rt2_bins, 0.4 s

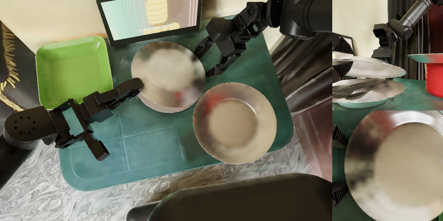R 470 -134 16, -13 56 -82, 97 22 0, 57. L 416 63 100, 33 -94 5, 2 -4 -100, 11. Camera 149 43 783, 26 -5 -96, -20 -98 0

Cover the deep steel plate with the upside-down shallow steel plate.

0 128 128 128 128 128 128 99 128 128 123 141 132 128 217
